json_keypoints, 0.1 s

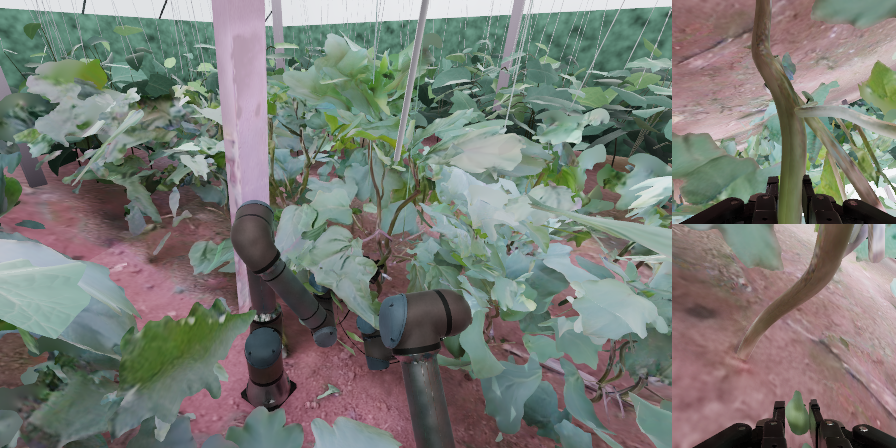R 484 165 87, 79 14 -60, 47 -76 45, 22. L 498 217 321, 95 -28 -17, 32 86 40, 21. Camera -542 -281 1079, 74 50 -45, 56 -83 0
{"right": {"points": [389.6, 148.4, 158.2, 474.6, 181.1, 77.3, 494.2, 149.4, 95.9]}, "left": {"points": [384.9, 250.0, 341.0, 505.1, 234.6, 329.0, 491.8, 199.2, 312.6]}}

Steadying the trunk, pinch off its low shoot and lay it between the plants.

{"right": {"points": [387.8, 138.2, 149.2, 468.4, 164.0, 61.6, 488.7, 133.1, 81.1]}, "left": {"points": [384.3, 248.8, 340.3, 500.9, 223.6, 323.8, 494.4, 206.5, 315.9]}}
